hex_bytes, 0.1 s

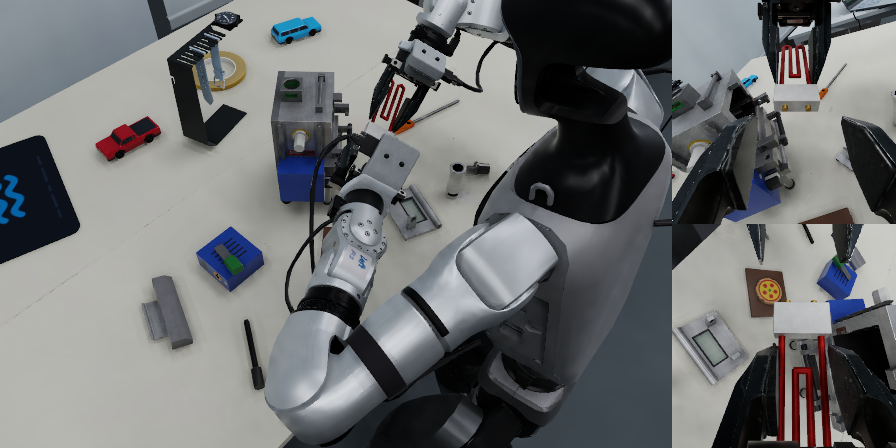R 69 544 611, -47 69 -55, -88 -41 24, 33. L 50 540 535, 17 17 97, 88 42 -23, 55. Camera 711, 0 79 61, 100 0 0

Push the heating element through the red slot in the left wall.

7FC7FB801800800800FF98008008008008008004DB
